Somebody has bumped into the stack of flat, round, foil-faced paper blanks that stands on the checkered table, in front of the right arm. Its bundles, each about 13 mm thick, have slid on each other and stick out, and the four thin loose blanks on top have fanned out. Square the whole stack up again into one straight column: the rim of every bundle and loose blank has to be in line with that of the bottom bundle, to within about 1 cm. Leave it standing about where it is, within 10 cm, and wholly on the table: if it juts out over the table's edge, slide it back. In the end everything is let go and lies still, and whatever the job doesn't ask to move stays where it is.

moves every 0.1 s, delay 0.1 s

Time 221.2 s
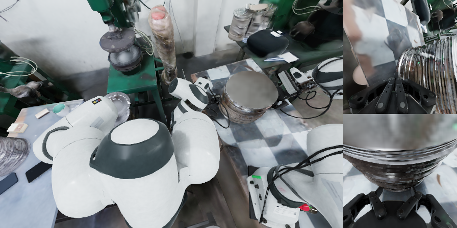C561 R607675358431573499496498600090e663561259 L550675361568571518573433491001e482565252

R462501493499498503500 L502503503
R460501493499498503500 L502501502
R459501493499498503500
R461501493498498503500 L503499498
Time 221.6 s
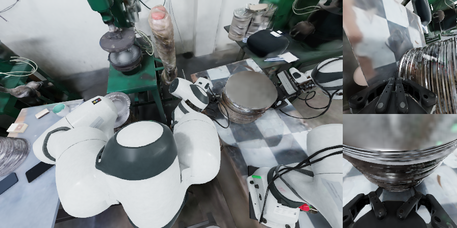C561 R605675358431572499496498600090e663561259 L550676362567572519574433492001e482566252

R464501493498498502500 L503499498
R473501494498498502500 L503499497
R480501496499498502500 L503499497
R484501496499498502500 L503499497
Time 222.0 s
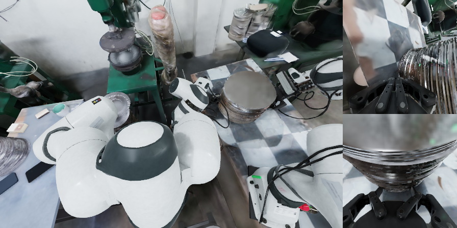C561 R604675358431572499496498600090e663561259 L550676362567572520574433492001e482567252

R487501497499498502500 L503499497
R490501497499498502500 L503499497
R493501498499498502500 L503499497
R496501498499498502500 L503499497
R499501499499498502500 L503499497
R501501499499498502500 L503499497
R501501499499498502500 L503499497
L503499497
L503499497
L503499497
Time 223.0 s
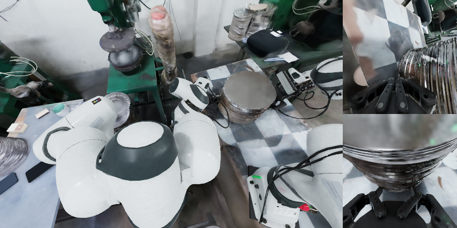C561 R604675358430571498496498600090e663562259 L550676362567572520574433492001e482567252

L503499497
L503499497
L503499497
L503499497
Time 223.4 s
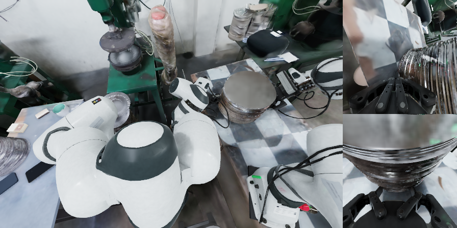C561 R604675357429571497495499600090e663562259 L550676362567572520574433492001e482567252

L503499497
L503499497
L503499497
L503499497
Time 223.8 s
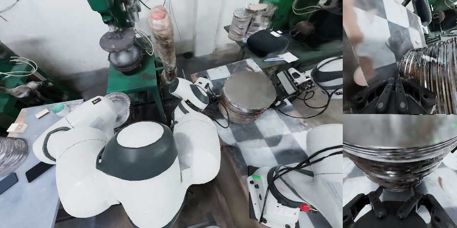C561 R604675358429570497494498600090e664563259 L550676362567572520574433492001e482567252

L503499497
R511501501 L493499498
R523501501 L483499499
R534501502 L473497499503505501500
R543499506 L463495499507510502500
R543492510 L460492499512515504500
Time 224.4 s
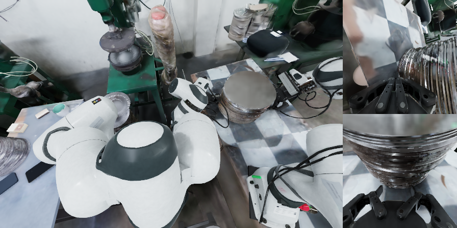C561 R609676356429570494492500600090e664563259 L549676362568571518573433489001e482567252

R539486511501503499500 L461490499516518506500
R533482510502503499500 L465488498518520506500
R530479509502503499500 L469488496519521507500
R528477508502502499500 L469489496519522507540
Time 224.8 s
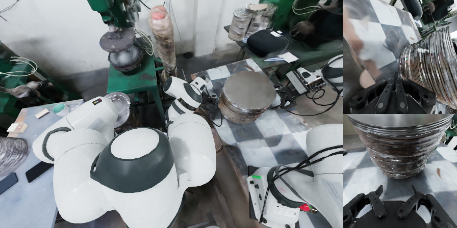C561 R617675357429570494492501600090e664563259 L544673360569570516571438466001e480568248

R528476507502502499500 L469490496520522507540
R528477506502503499500 L468491497520522507540
R528478505502503499500 L467491498520522507540
R527480504502503498500 L467491498519522507540
